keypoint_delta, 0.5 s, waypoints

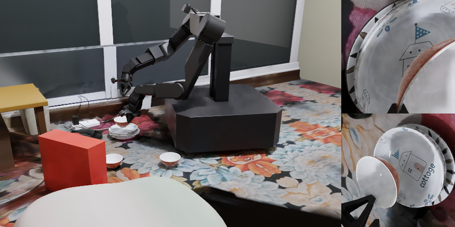R -310 650 2151, -18 80 -57, 23 59 77, 27. L -254 766 1963, -31 92 23, -72 -38 58, 2. Base. Camera 890, 0 34 94, 100 0 0

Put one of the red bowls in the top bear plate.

R500500500499497496501503503 L500528521510505495504501500 B500500499
